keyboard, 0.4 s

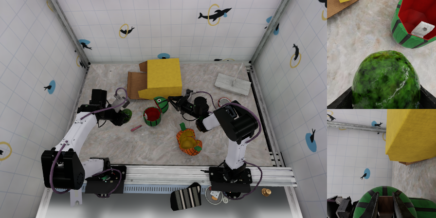R 12 807 528, -82 8 57, 13 99 5, 15. L -226 812 432, 45 82 35, 74 -13 -66, 54. Camera 946, -3 87 50, 100 3 0

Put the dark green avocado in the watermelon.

R> x15 L> d23 r7 s3 i4 e6 l2 x6
